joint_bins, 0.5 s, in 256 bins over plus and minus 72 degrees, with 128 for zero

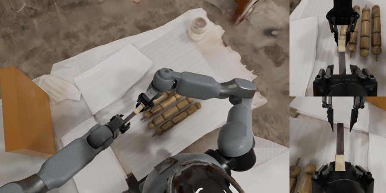R joints -30 44 -22 108 -6 -30 -71, 390 -75 148, 4 48 -88, 97 18 14, 26. L joints -29 -42 92 -122 -72 36 -2, 373 10 189, 21 -47 -86, -97 -18 -14, 46. Camera 121 62 1306, 26 -17 -95, -55 -83 0

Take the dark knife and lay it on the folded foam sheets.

128 128 128 128 128 128 128 22 127 117 137 134 122 119 122 99
